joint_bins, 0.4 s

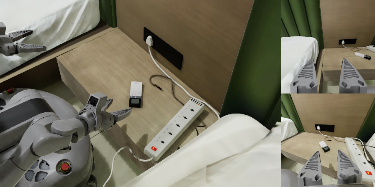R joints -93 -15 22 -156 14 -52 23, 427 -225 133, 82 29 -49, 35 -94 3, 79. L joints 129 -3 -9 -164 -4 16 -6, 340 258 187, 94 -1 -35, -2 -100 -3, 119. Camera -16 -902 1125, 41 51 -75, 78 -62 0

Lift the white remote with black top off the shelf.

178 86 116 173 136 119 158 169 128 128 128 128 128 128 128 252
